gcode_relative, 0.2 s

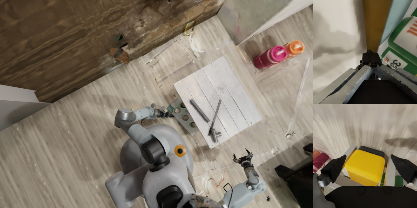R 534 -244 202, 32 43 -84, -93 -3 -37, 92. L 208 242 12, 62 -52 -58, 71 7 70, 0. Camera 93 363 1501, 2 4 -100, 88 -48 0

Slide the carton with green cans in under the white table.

T2 G91 G1 X8.1 Y2.0 Z2.8 A0.0 B0.1 C-0.1 S0.0
